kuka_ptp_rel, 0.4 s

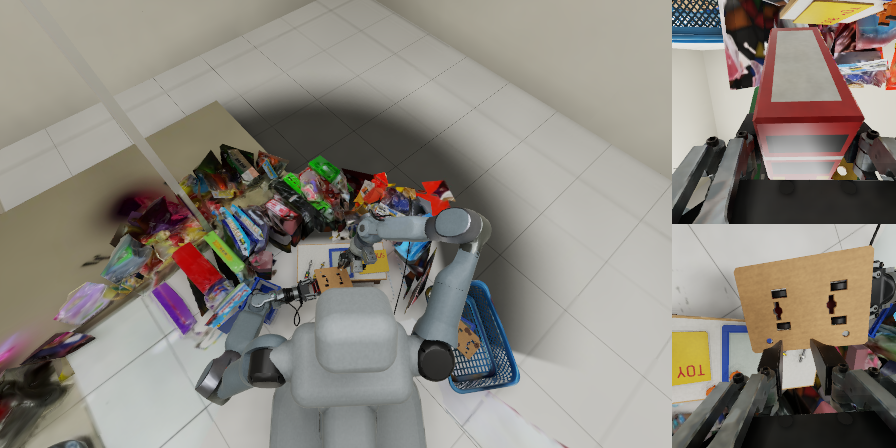R joints -125 -71 66 101 -8 31 -15, 390 2 357, -12 37 -92, -19 90 38, 27. L joints 72 -52 -10 -83 151 24 -58, 348 72 267, 28 -96 -10, 96 28 -1, 50. Camera -85 35 1647, 47 -1 -88, -3 -100 -1

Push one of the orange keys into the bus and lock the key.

R: PTP_REL {A1 -1.98, A2 -4.91, A3 0.04, A4 -8.82, A5 7.98, A6 1.73, A7 -7.66}
R: GRIP(20.5)
L: GRIP(8.6)
